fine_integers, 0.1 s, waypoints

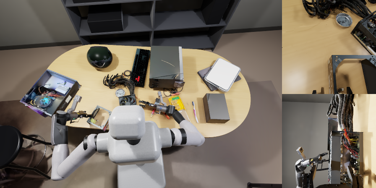R 371 -49 83, 30 95 0, 0 0 -100, 70. L 307 374 113, 39 -39 -84, -50 -85 17, 70. Camera -177 -42 1332, 46 -1 -89, -7 -100 -2
37150,-4921,8296,-15562,2389,-2395,7040,30741,37423,11277,26774,-6534,7002,7040

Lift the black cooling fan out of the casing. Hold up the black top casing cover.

37189,-4902,8315,-15567,2380,-2386,7040,31105,36021,11747,27024,-6721,6683,7040
